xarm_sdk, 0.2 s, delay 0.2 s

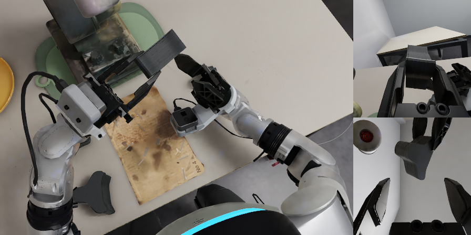R 288 -82 231, 29 53 80, -93 -3 36, 69. L 290 -18 288, 30 -94 17, -87 -34 -36, 32. Camera 75 24 681, 30 -12 -95, -38 -92 0
right.set_servo_cartesian([287.9, -82.1, 231.0, 24.5, 28.9, 104.4])
right.set_gripper_position(712)
left.set_servo_cartesian([290.4, -18.2, 287.7, -65.4, -66.5, 174.9])
left.set_gripper_position(329)

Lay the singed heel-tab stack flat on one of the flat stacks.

right.set_servo_cartesian([286.7, -95.6, 231.5, 25.4, 28.2, 102.8])
right.set_gripper_position(727)
left.set_servo_cartesian([281.2, -1.0, 289.1, -81.9, -28.1, 202.2])
left.set_gripper_position(0)
